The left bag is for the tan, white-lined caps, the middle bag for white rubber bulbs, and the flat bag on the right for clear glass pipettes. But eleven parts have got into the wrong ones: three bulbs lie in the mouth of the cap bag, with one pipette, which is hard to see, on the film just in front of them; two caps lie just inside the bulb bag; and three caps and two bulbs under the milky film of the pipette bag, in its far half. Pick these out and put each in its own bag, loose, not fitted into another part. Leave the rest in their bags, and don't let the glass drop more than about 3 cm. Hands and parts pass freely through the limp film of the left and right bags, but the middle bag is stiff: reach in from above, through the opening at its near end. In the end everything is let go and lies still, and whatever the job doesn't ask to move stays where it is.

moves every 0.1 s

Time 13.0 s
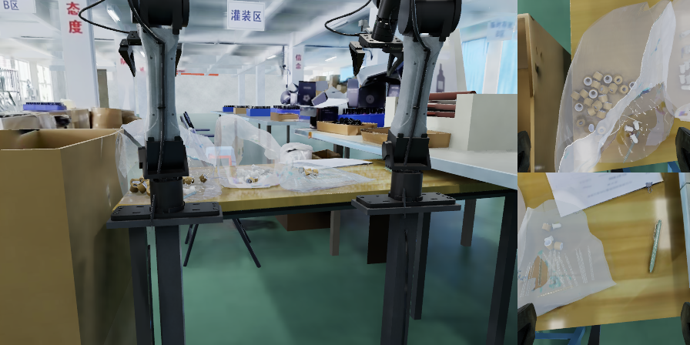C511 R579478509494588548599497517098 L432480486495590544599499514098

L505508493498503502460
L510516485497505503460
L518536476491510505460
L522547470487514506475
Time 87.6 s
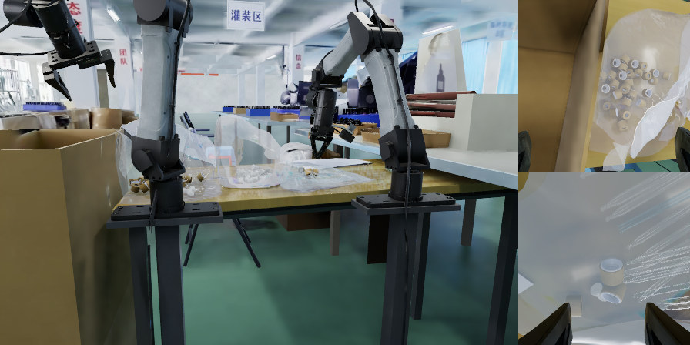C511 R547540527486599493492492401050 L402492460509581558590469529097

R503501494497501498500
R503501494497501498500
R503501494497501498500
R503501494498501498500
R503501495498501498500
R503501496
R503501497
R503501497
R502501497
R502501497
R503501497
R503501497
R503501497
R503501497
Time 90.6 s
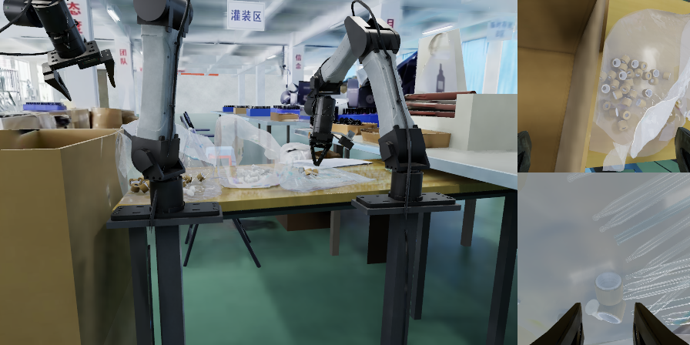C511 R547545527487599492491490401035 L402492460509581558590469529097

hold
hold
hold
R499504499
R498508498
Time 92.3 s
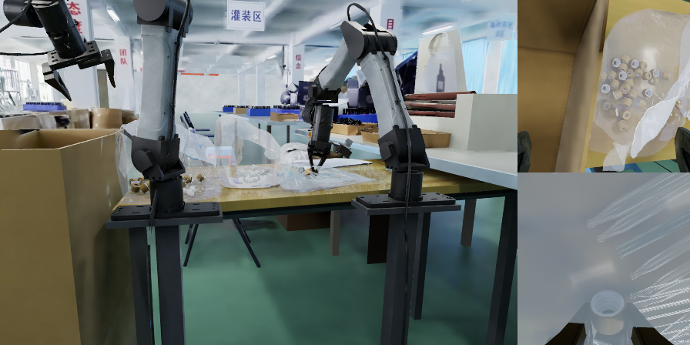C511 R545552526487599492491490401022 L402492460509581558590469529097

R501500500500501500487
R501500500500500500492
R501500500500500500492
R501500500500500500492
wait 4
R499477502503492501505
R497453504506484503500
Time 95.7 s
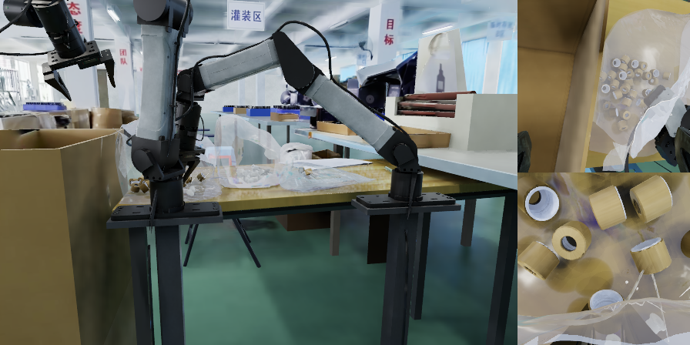C511 R449549470480598508551503586020 L402492460509581558590469529097

R490512501501495504500
R491507499500496504500
R495506498500497502514
R497505498499497501508
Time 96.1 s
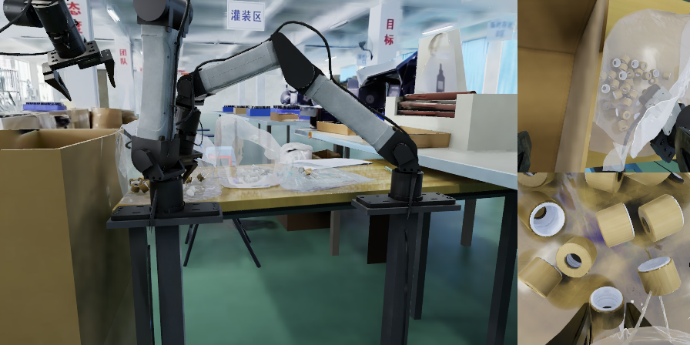C511 R447550470476597509549504587027 L402492460509581558590469529097

R499504497
R500504497
R500504497
R499503497
R500503497
R500503497
R500503497
R500503497
R500503497
R500503497
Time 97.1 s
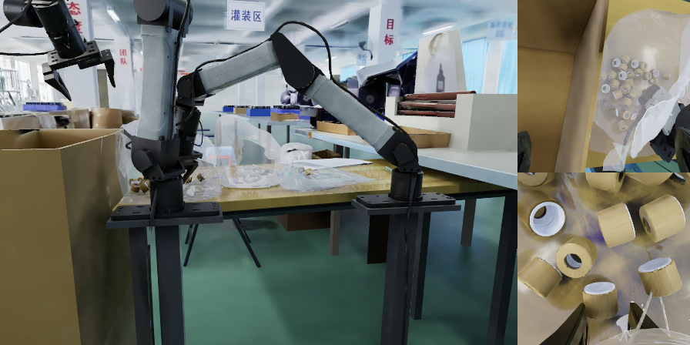C511 R447551470476597509548504588028 L402492460509581558590469529097

R500503497
R500503498
R500503498
R500503498
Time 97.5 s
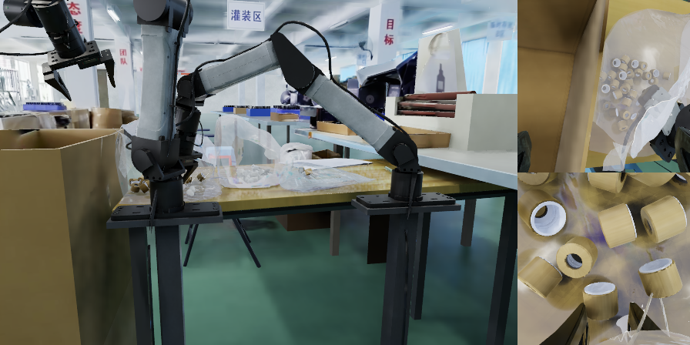C511 R447551470475597509547504588028 L402492460509581558590469529097

R500503498
R500503498
R500503498
R500503498
R500503498
R500503498
R500503498
R500503498
R500503498
R500503498
R500502498
R500502498
R500502498
R500502498
R500502498
R500502498
R500481499498503500500
R500460500497505501500
R518442503496507500518
R535428508498510501518
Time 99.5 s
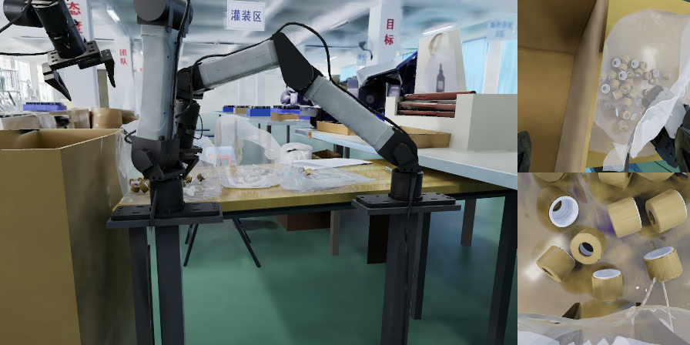C511 R449546468479598504548507587041 L402492460509581558590469529097

R555425515500508502510
R563418524503507506500
R565420532505505510500
R565429534506503510500
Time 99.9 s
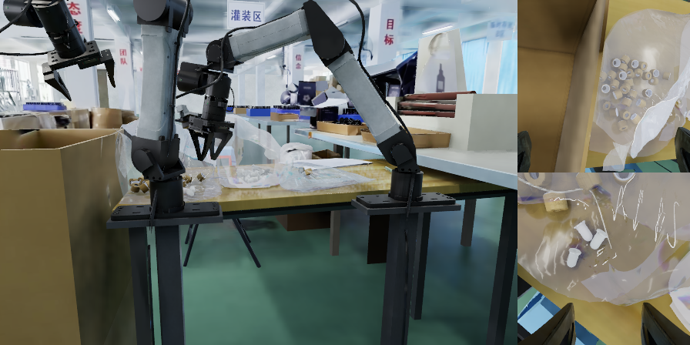C511 R471530474482598502555508583046 L402492460509581558590469529097

R569445534504504507500
R571456533502506504500
R573466535498514502500
R574471537496521501500
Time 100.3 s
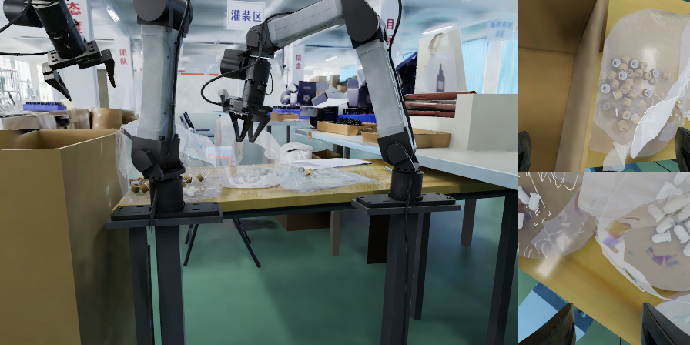C511 R494522485482598501565511575046 L402492460509581558590469529097

R573478539495525501500
R572484540495527500500
R569495541495525498500
R567503542495523497500
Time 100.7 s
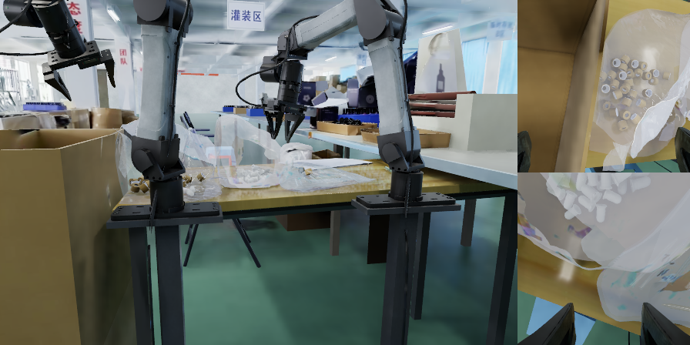C511 R518522500485599496585515551046 L402492460509581558590469529097

R562503548496524497500
R558502554498525497500
R545509557499525496500
R534512558501525495500
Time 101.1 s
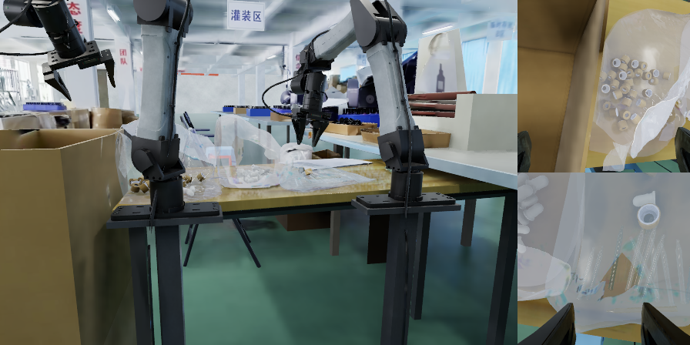C511 R537529516487599491596515523046 L402492460509581558590469529097

R519518550503520496500
R509523542505515497500
R506521526505510497500
R505518516504507497500
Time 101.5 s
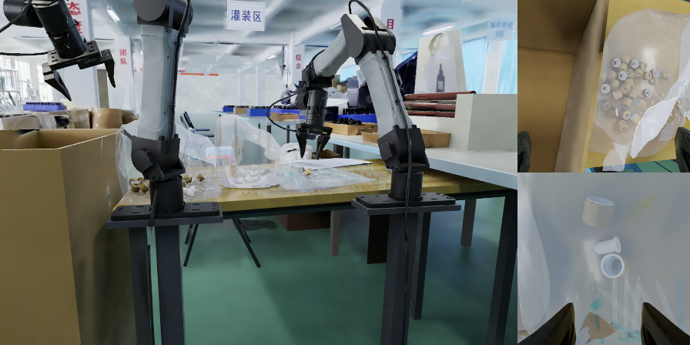C511 R540540525488599489599513510046 L402492460509581558590469529097

R504507510505504497500
R503500508504503498500
R503494509505503498500
R503491509505503498500
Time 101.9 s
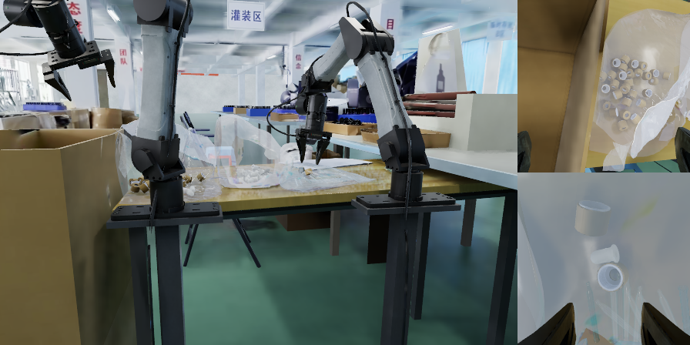C511 R540543525489599488599512509046 L402492460509581558590469529097

R503491509505502498500
R504491508505502498500
R504491509505502498500
R504491508505502498500
R504491508505502498500
R505491508505502498500
R505491508505502498500
R505491507504502498500
R504491507504502498500
R504491507504502498500
R504491507505502498500
R504491508505502498500
R504491508505502498500
R504491507505502498500
R504491507505502498500
R504491507504502498500
R504490508505502498500
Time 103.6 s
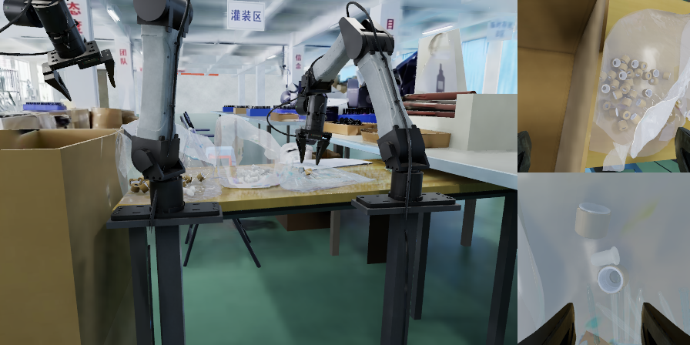C511 R540543525488599489599513509046 L402492460509581558590469529097

R504490508505502498500
R504490508505502498500
R504490508505502498500
R504490508505502498500
R504490508505502498500
R504490508505502498500
R504490508505502498500
R504490507504502498500
R503490507504502499500
R501490506504501499500
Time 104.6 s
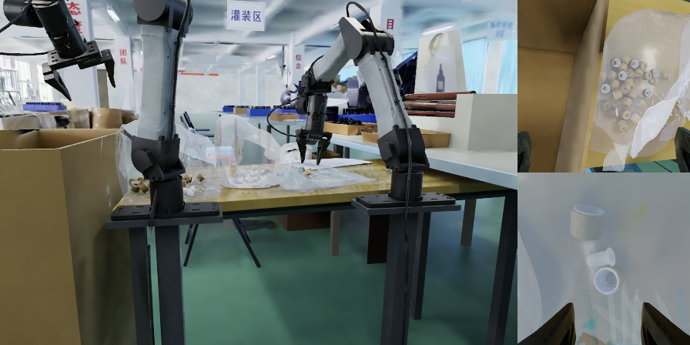C511 R540544525490599489599511508046 L402492460509581558590469529097

R500490506504500500500
R500490506504500500500
R500490506504500501500
R499490506504500501500
R499490506504500501500
R499490505504500501500
R499490505504500500500
R499490505503500500500
R500490505503500500500
R500490506503500501500
R498498506504500501494
R496506505504500501494
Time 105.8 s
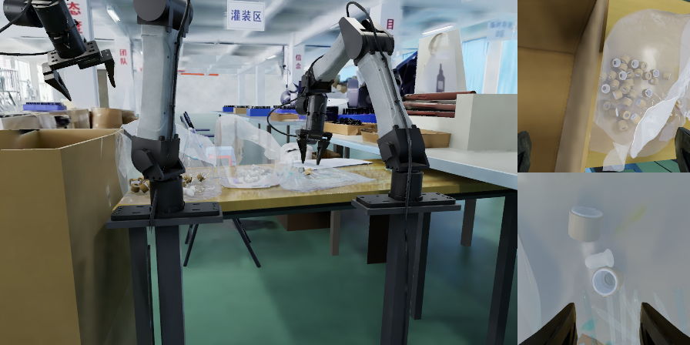C511 R540544525490599490599511507042 L402492460509581558590469529097

R496514504503500501500
R497520502
R498519502
R497518502
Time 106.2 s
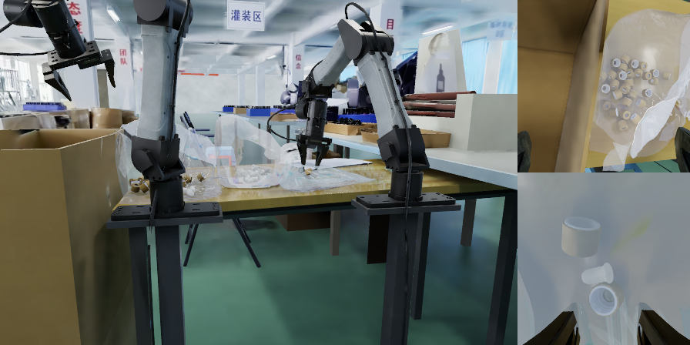C511 R540548526490599492599511507041 L402492460509581558590469529097

R498513502
R499508502
R499505501
R499504499
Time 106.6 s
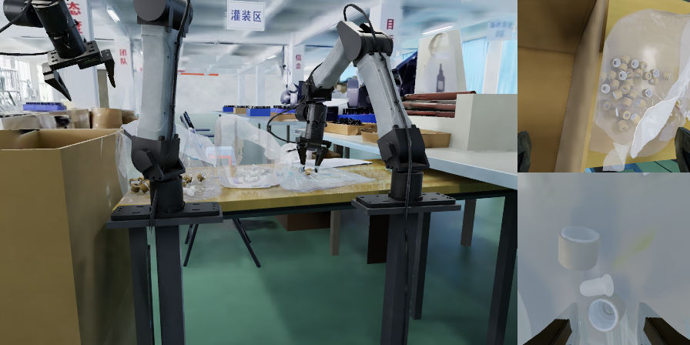C511 R540550527489599493599511507041 L402492460509581558590469529097

R500504499
R500504498
R500504498
R500504498
R500504498
R500504498
R500504498
R500504498
R500503498
R500502499
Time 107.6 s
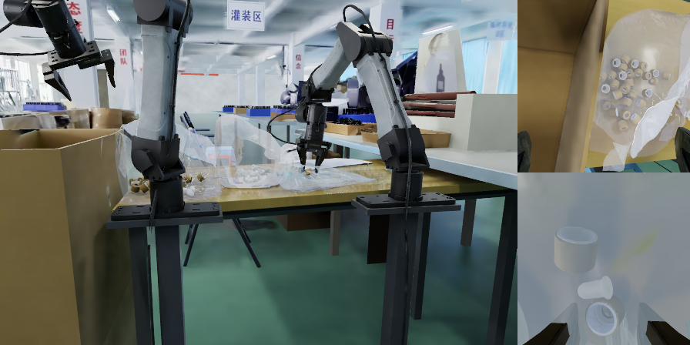C511 R540551526489599492599511507041 L402492460509581558590469529097

hold
hold
R499500500500500500473
R500500500500500500473
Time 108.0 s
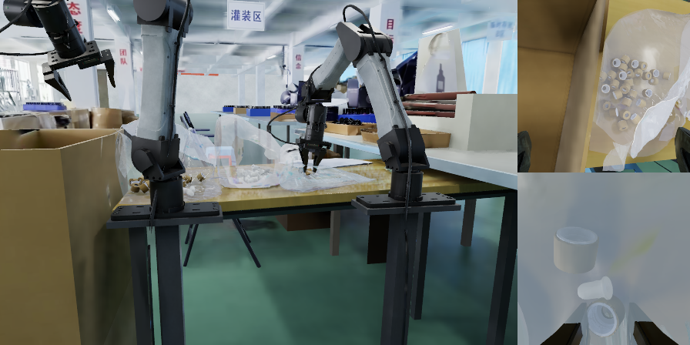C511 R540551526489599492599511507026 L402492460509581558590469529097

R500500500500500500486
R500500500500500500490
R500500500500500500490
R499500500500500500490
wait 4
R499476502504493501505
R498452504507486503500
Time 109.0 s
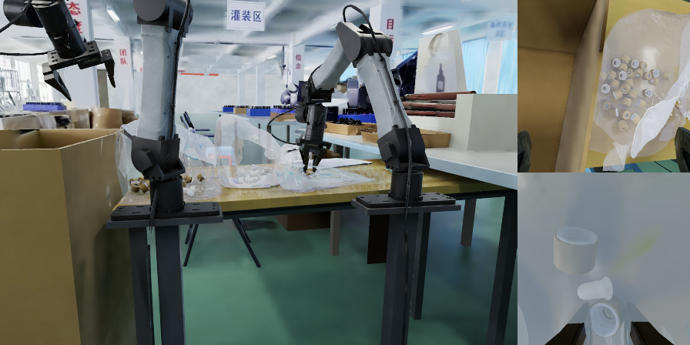C511 R540550526490599492599511508024 L402492460509581558590469529097

R492429491511473505500
R485410478514463507500
R477415452514455506500
R470430433511451504500
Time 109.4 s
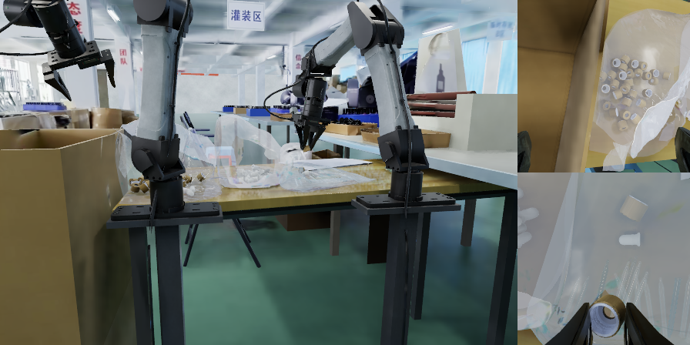C511 R535529519486599501591513541024 L402492460509581558590469529097

R459453428511449502500
R453468431512449501500
R441480444514452502500
R431485455515454503500
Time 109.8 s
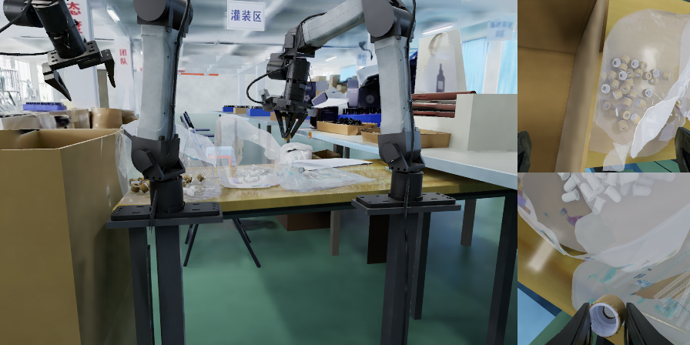C511 R517521496484599501557508581024 L402492460509581558590469529097

R425493463516458504500
R420497469516460505500
R416505475515465505500
R414509478514468505500
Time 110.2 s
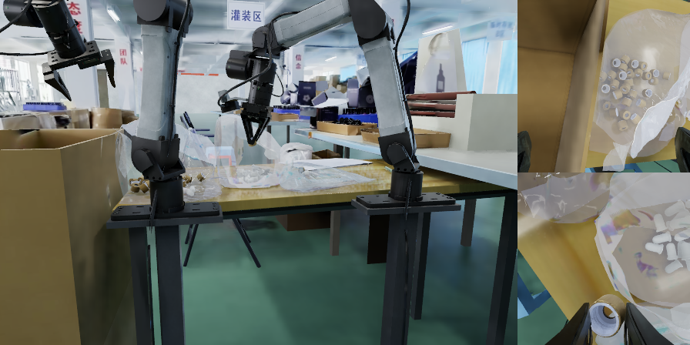C511 R493524482482598504519499598024 L402492460509581558590469529097

R413511483515467505500
R412512487516465506500
R420512500516464505500
R430513512516464505500
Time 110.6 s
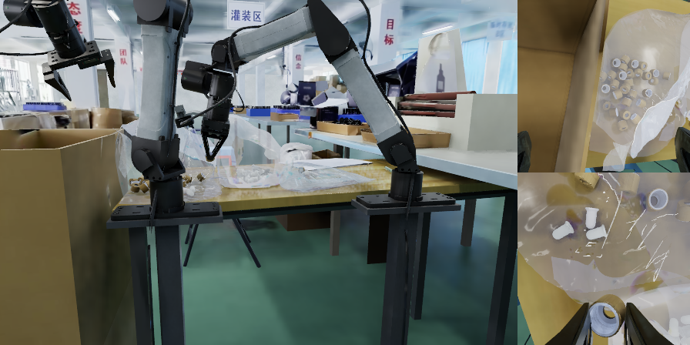C511 R467533476478597508484488598024 L402492460509581558590469529097

R450515528512472504500
R467518536509480504500
R484526530505487502500
R495533524503492501500
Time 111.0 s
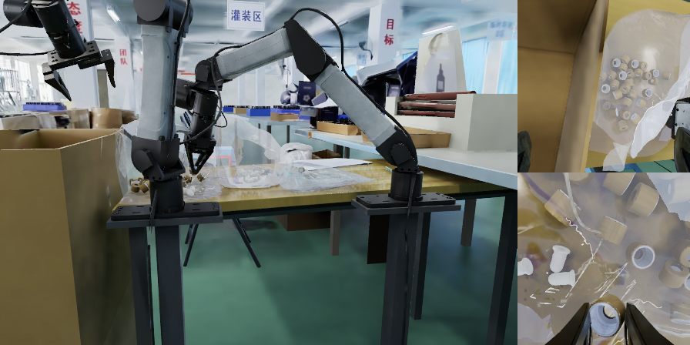C511 R458543483477597510466482592024 L402492460509581558590469529097

R496529515502495501500
R496526507501496502500
R493514504502496503500
R493504503502497503500
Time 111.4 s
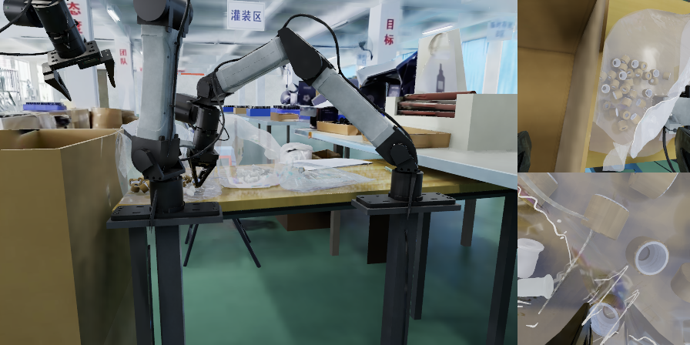C511 R459551485478597510465482592024 L402492460509581558590469529097

R493499503502497503514
R495499502501498502507
R496500502501498501500
R497500502
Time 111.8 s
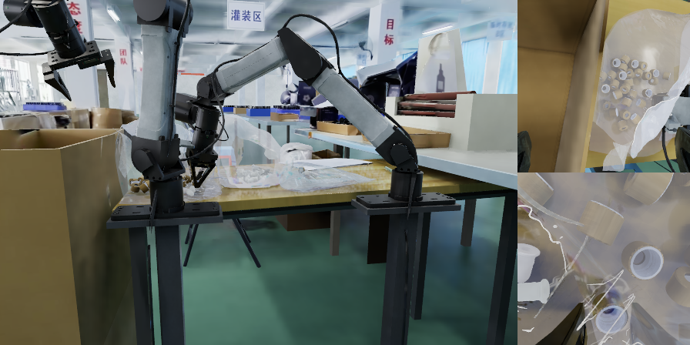C511 R458551485477597511465481592031 L402492460509581558590469529097

R497500502
R497499502
R497498502501498502500
R497498502501498502500
R497498502
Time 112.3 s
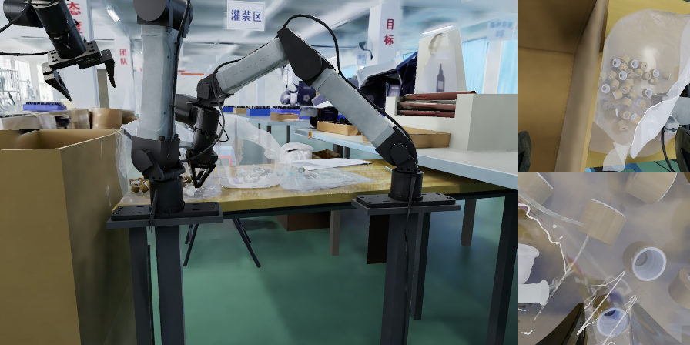C511 R458552485477597511465482592031 L402492460509581558590469529097

R497497502
R496497502
R497497502
R497497502
R497497502
R497497502
R497497502
R497497501
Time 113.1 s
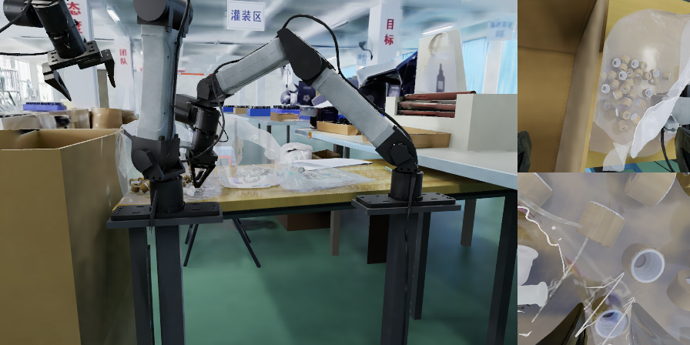C511 R458551486476597511464481591031 L402492460509581558590469529097

R498497501
R498497501
R499497501
R498497501
R499498501
R499498501
R499497501
R499497501
R499497501
R499497501
R499497501
R499497501
R499497501
R499497501
R499497501
R495480499498509502500
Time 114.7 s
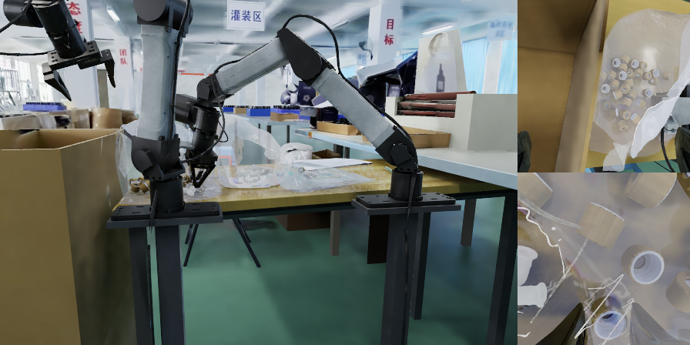C511 R458552486476596511463481591031 L402492460509581558590469529097

R492463497495517504500
R492436488491530507509
R494418479489539508509
R511428468486542505506
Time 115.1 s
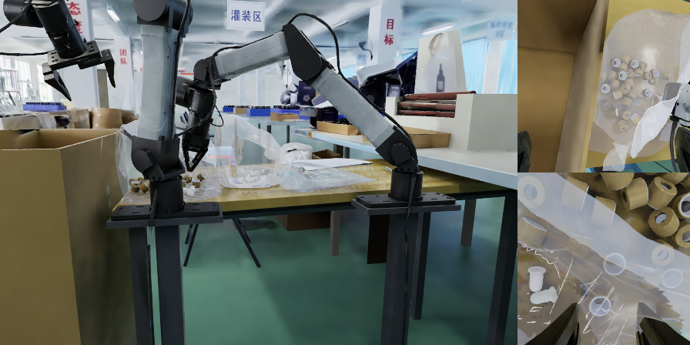C511 R454538484473596512488485598040 L402492460509581558590469529097

R524435462486542502500
R539447475483549503500
R545455492481556505500
R557464508480562506500
